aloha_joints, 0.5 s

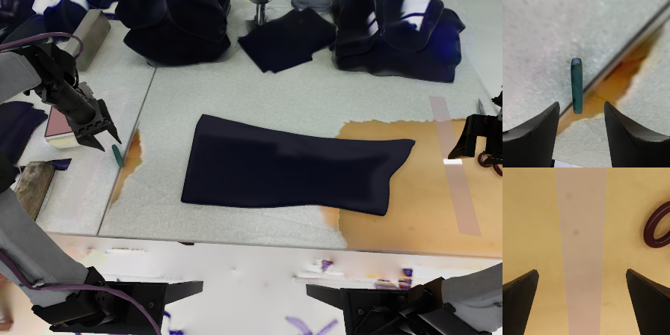R joints -38 117 88 -40 -11 -26, 359 -565 56, 40 -6 -92, -16 -99 0, 87. L joints 16 122 98 -59 -2 -17, 389 418 55, 10 6 -99, 55 -84 0, 44. Camera 69 1 568, 43 2 -90, 3 -100 -1
[0.280, 2.138, 1.715, -1.035, -0.038, -0.294, 0.51, -0.658, 2.037, 1.537, -0.703, -0.196, -0.461, 1.00]

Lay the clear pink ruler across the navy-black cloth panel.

[0.291, 2.150, 1.645, -0.979, -0.028, -0.265, 0.50, -0.659, 2.057, 1.491, -0.675, -0.198, -0.462, 1.00]
